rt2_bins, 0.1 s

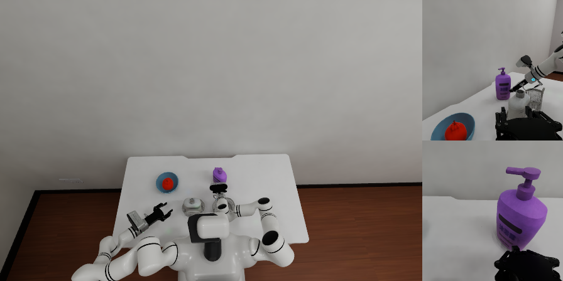R 422 -67 81, 69 2 -72, 4 -100 1, 0. L 258 232 232, 62 -72 -31, -76 -64 -2, 47. Camera -105 20 1464, 54 -3 -84, -5 -100 1

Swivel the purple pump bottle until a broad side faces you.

0 133 124 127 128 128 128 255 128 128 128 128 128 128 55
